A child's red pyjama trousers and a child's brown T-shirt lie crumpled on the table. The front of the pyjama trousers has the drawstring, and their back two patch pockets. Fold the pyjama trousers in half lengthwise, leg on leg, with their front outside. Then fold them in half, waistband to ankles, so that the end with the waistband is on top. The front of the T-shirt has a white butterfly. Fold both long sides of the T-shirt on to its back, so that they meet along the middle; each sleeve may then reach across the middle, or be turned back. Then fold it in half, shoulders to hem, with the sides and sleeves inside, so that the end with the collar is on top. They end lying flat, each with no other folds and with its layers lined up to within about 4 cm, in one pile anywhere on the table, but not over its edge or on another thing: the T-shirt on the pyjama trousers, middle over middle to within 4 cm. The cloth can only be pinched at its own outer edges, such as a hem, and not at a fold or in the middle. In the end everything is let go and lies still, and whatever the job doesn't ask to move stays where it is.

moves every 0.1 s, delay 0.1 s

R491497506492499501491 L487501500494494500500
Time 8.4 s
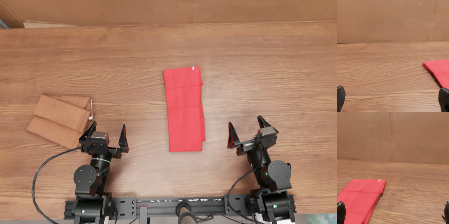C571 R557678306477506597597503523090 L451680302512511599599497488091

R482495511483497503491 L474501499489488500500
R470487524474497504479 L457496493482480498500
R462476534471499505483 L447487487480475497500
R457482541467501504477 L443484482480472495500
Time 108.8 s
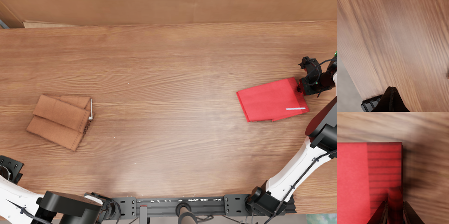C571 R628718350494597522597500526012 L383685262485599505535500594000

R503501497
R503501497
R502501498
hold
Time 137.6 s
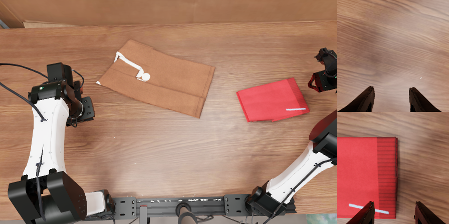C571 R630698346492597524596501527036 L426690311495599510596502528035

L502487501505504499500
L501487502506503500500
L501487502506503500500
L500489500504502500500
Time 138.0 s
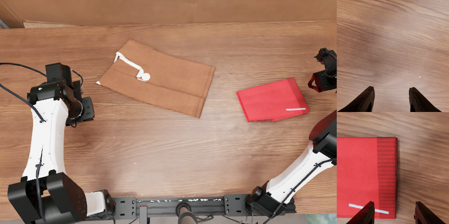C571 R630698346492597524596501527036 L427689312496599513597500525035

L499494500
L499498500
L499499500
hold
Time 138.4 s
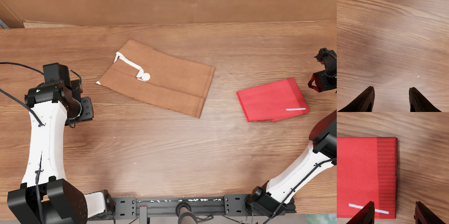C571 R630698346492597524596501527036 L427687312497599515597500524035

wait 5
L505501508500508500500
L511502515499517500500
L520507526498530500500
L529515532495539500500
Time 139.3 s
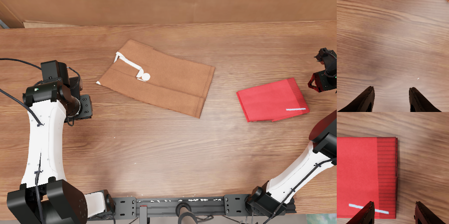C571 R630698346492597524596501527036 L428685316497598518599500513035

L535520534494545499500
L536520534494548499500
L537520533495549499500
L538521533496550498500
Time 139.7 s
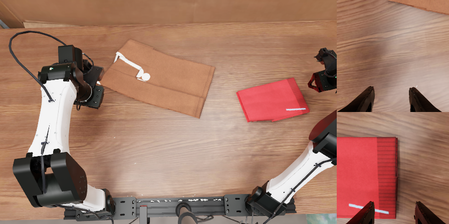C571 R630698346492597524596501527036 L437689328504599514595500469035

L540523532497551497505
L541524531498551497505
L543526529498551497500
L544528527498551496500
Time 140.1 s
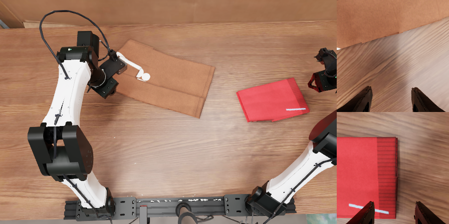C571 R630698346492597524596501527036 L450693341512599509564499423039

L545530525499551495500
L545532524499551495500
L546532522499551494500
L547534522500551494500
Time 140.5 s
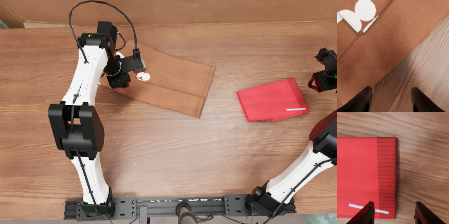C571 R630698346492597524596501527036 L460699350518598503526498403039

L548536520501550493500
L548537518501550492500
L535530509499536494500
L522523502499523496500
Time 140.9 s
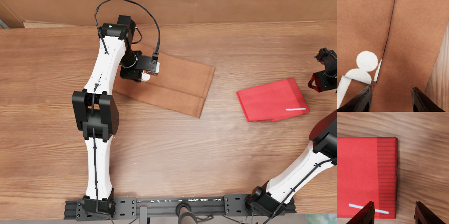C571 R630698346492597524596501527036 L473706357522597496480500402039

L512516497498512497500
L509513496498506498500
L509515495496504498500
L508516494496503499500
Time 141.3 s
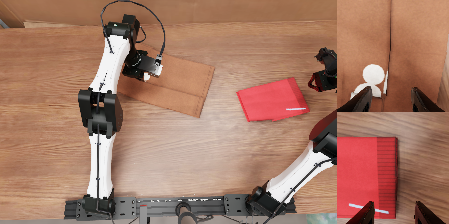C571 R630698346492597524596501527036 L474706358523597496472503404039

L508516495496502499500
L506513495496501500500
L504509495497501500500
L501505498
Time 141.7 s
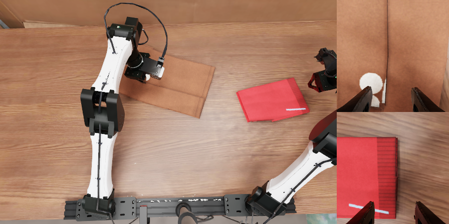C571 R630698346492597524596501527036 L476709357524597492470500405039

L500502499
hold
hold
hold
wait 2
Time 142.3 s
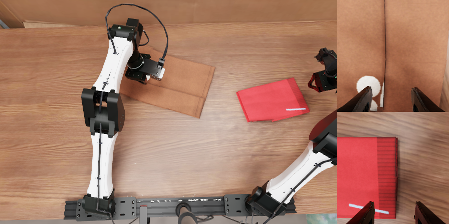C571 R630698346492597524596501527036 L476710356524597492470499405039

hold
L500506500
L500512499
L502518500
L502519500
L502515501
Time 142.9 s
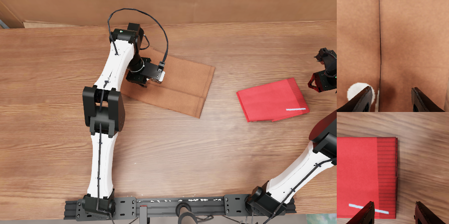C571 R630698346492597524596501527036 L476717355524597490470498405039

L502512500
L501506502
L501502503
L501503502
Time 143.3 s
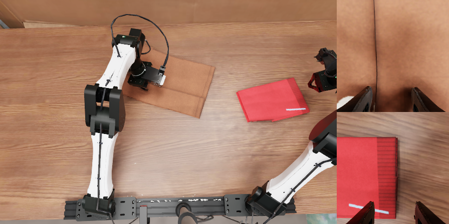C571 R630698346492597524596501527036 L476721355524597489470497405039

L501506502
L501505502501499500460
L500505502501499500460
L498507499499499501484
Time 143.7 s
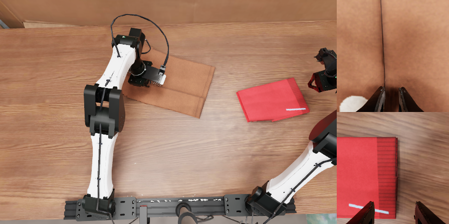C571 R630698346492597524596501527036 L477721356525596492469500405012

L498506499499499501489
L497506499499499502489
L497506499499499502489
L497506499
L497505499
L498505499
L498505499
L497505499
L497505499
L498505499
L498505499
L498494497505499500490
L498483495510498498490
L499465490516497496490
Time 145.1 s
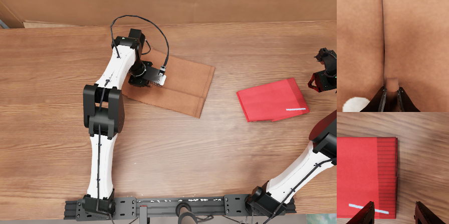C571 R630698346492597524596501527036 L477721356527596497470506405012

L500448486520496495490
L500433483525495493490
L502420486529495492490
L503419482528494492490
